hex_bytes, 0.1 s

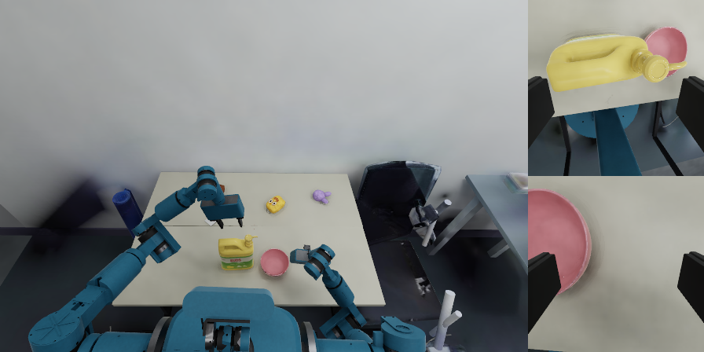R 197 1127 552, -13 93 35, 99 15 -3, 72. L -103 941 613, 21 98 0, 98 -21 -3, 72. Camera 1255, 2 73 68, 100 -3 0

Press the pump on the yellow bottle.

done
